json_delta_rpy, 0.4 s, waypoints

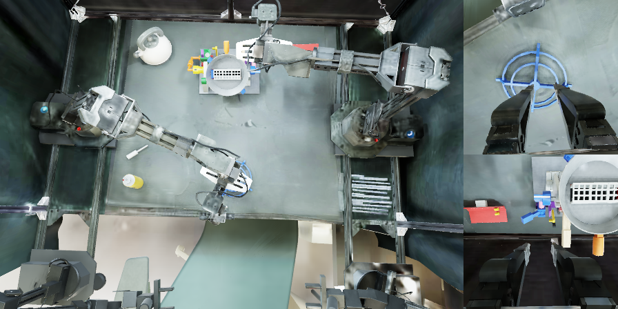R 180 -99 210, 53 3 -85, -4 100 1, 28. L -198 -13 69, -8 3 -100, 36 93 0, 26. Camera -291 -28 1016, 18 0 -98, 4 -100 0

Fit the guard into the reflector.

{"right": {"position": {"x": 0.2, "y": 0.0, "z": 0.1}}, "left": {"position": {"x": -12.5, "y": -6.9, "z": -15.3}, "rotation": {"roll": -2.0, "pitch": -4.5, "yaw": -9.2}}}
